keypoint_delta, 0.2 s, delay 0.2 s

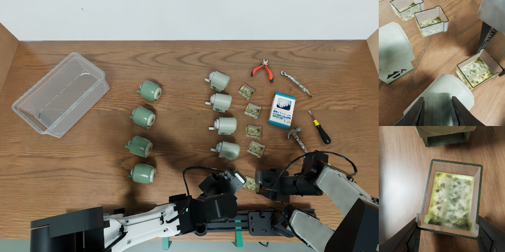R 232 769 63, -62 79 5, 14 5 99, 47. L 116 705 75, 57 63 52, 66 2 -75, 24. Camera 795, -1 94 35, 100 1 0

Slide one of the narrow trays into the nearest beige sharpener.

R487503501494496513496498490 L491518497491515488487513496
